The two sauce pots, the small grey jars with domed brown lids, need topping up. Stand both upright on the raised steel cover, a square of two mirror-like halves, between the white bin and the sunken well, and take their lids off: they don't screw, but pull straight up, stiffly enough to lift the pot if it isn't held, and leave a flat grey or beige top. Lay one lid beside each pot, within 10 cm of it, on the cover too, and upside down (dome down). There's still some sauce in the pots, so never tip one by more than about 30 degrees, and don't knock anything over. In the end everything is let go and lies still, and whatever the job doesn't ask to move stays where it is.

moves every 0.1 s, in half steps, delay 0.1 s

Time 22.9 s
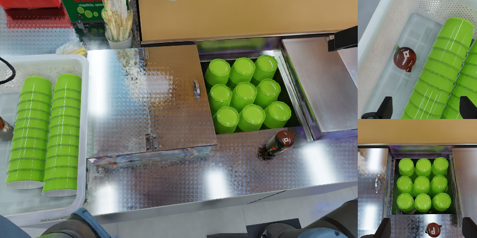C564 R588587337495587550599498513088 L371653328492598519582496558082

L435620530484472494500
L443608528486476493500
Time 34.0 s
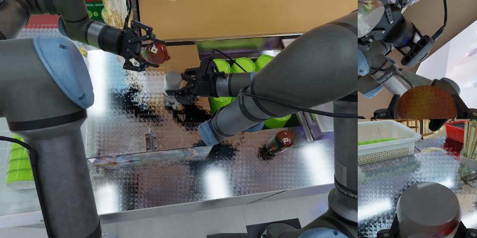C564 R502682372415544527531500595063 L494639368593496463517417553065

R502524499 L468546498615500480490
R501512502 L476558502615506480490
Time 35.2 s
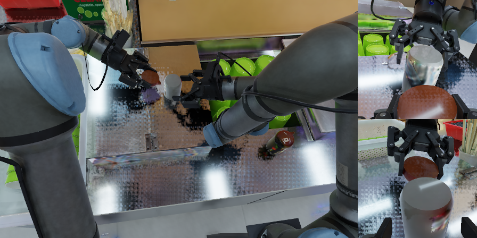C564 R511680369414544527530500595085 L489681375586542471472491404065

R552460484 L503550503520506499490
R525480491 L502530499
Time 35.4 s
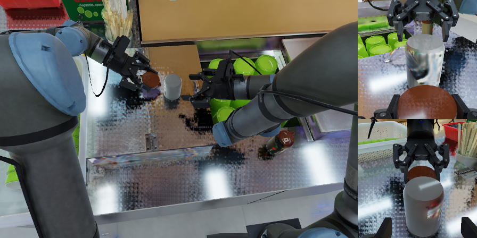C564 R516676367414544527530500595085 L489685376586544473470500405065

R512490497 L501514498
hold
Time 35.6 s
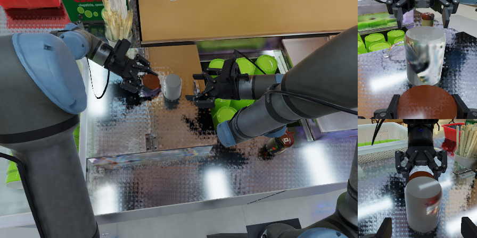C564 R517675367414544527530500595085 L489687376586544473470500405065

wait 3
R517500493499496496500 L502508499
R533502485500494492500 L500516500
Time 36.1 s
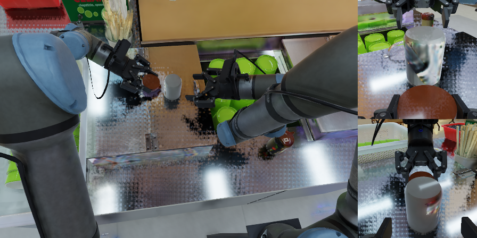C564 R518675367414544527530500595085 L490687375586544473470500405065

R573506470500488484500 L500514500
R595508460500484477500 L502508499
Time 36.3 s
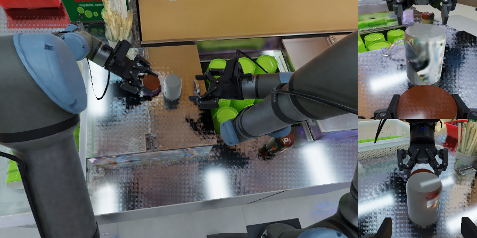C564 R523676365416548524527499596085 L490688375586544473470500405065

R625510450501480471500 L502502499500500500517
R635512446499478467500 L502502499500500500517
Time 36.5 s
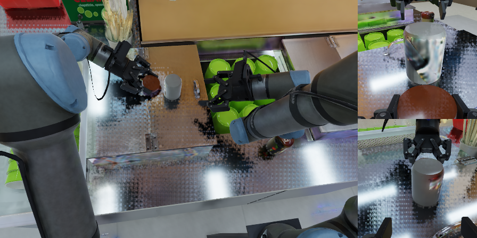C564 R533676360419555519521497598085 L490688375586544473470500405065

R644512443499476467500 L500502500500500500517
R644512443499476465500 L500502500500500500513
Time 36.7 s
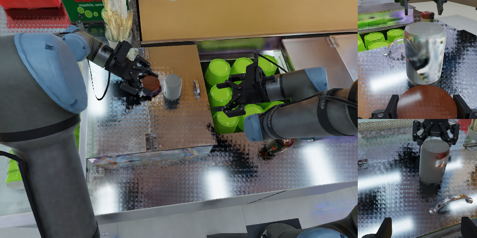C564 R546678355424564513513496599085 L490689375586544473470500405081

R644512441499476467500 L496488501
R644514441501478465500 L492472502
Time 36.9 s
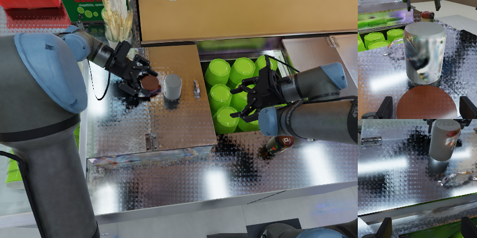C564 R559679350431572507505495600085 L490689375586544473470500405081

R644512443501476467500 L481440507
R645512445501476465500 L470418512
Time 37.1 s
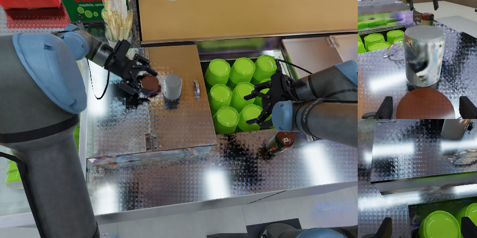C564 R572680344439579503497495600085 L489685375586544473470499405081

R643512445499476467500 L457396516
R645512445499478465500 L449386518
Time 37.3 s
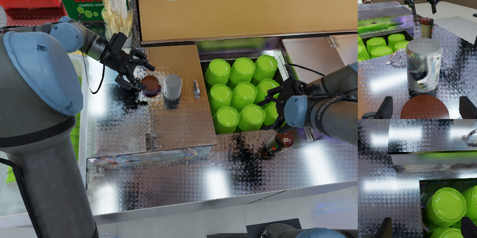C564 R585681339447585498489496599085 L485676377586544473470499405081

R633512448500478469500 L447392518
R620510454499480471500 L451406517
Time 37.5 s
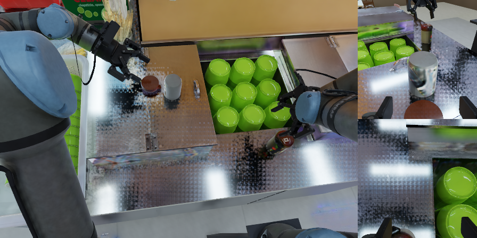C564 R598682334457590494482498598085 L481666378586544473470500405081

R586508467499486480500 L464434512
R562504477500490485500 L473450509
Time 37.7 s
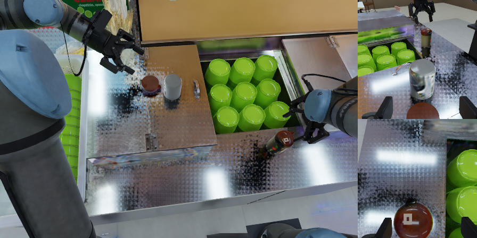C564 R607683331464593491476500597085 L477659380586544473470500405081

R528502490500496494500 L488476503
R511500495 L492488502
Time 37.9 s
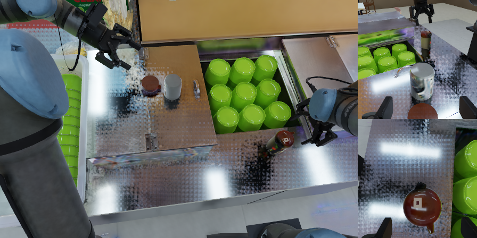C564 R611683330467594491474500597085 L476657380586544473470500405081

L498496501
L498496501
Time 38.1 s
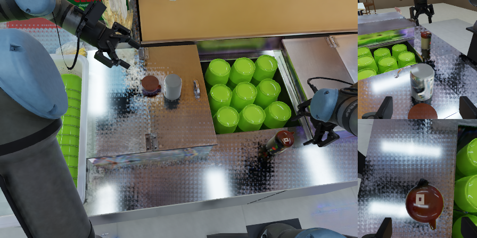C564 R611683329467594491475500597085 L476657380586544473470500405081

L498496501
L498496501
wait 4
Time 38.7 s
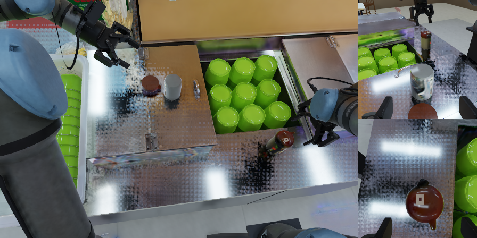C564 R611683330467594491475500597085 L475656380586544473470500405081

hold
R498514499500500500494
R493526498500500500494
R485550498500500500490
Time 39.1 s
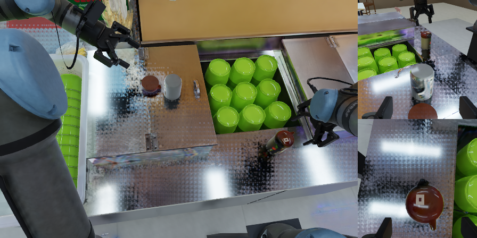C564 R610685329467594491475500597080 L475656380586544473470500405081

R480564495500500500495
R480568495
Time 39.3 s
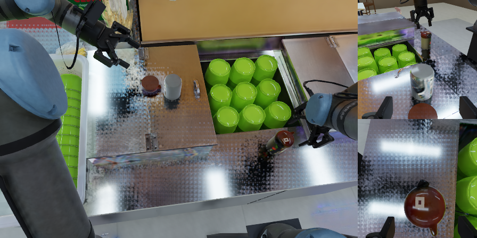C564 R609690329467594491475500597076 L475656380586544473470500405081

R482558494
R484544496
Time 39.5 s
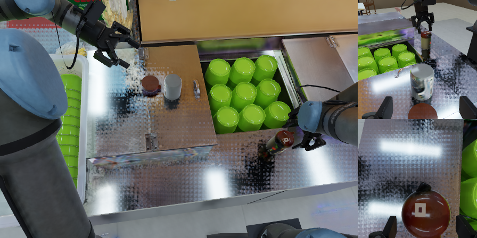C564 R607696329467594491475500597075 L475656380586544473470500405081

R486536495
R493520498500500500460
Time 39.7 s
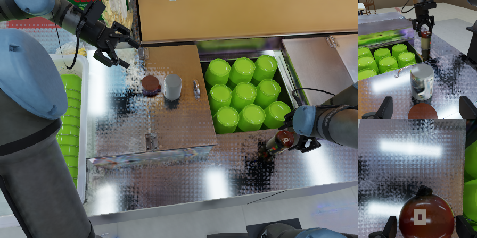C564 R606699328467594491475500597075 L475656380586544473470500405081

R498510499500500500460
R499502498500500500460
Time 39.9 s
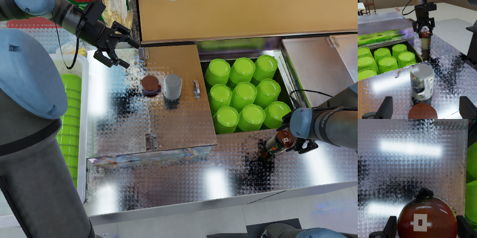C564 R605700329467594492475500597065 L475656380586544473470500405081

R501502498500500500460
R501484498500500500460
